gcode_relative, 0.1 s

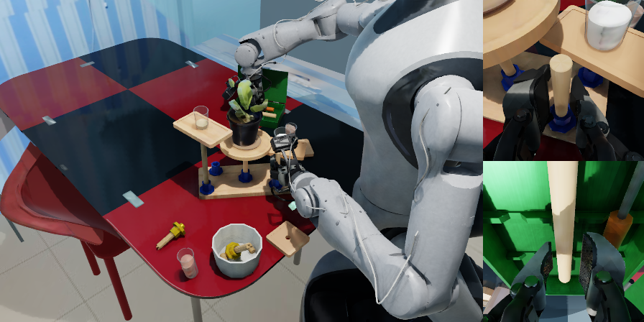R 333 -550 21, -16 3 -99, -24 -97 1, 26. L 263 -132 106, 39 -88 -27, -91 -41 2, 15. Camera 308 780 851, 5 -77 -63, -100 -7 0

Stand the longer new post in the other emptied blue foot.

T1 G91 G1 X0.1 Y0.0 Z0.5 A0.0 B0.0 C0.0 S21.5
T2 G91 G1 X0.3 Y0.1 Z-2.2 A0.0 B0.0 C0.0 S0.0
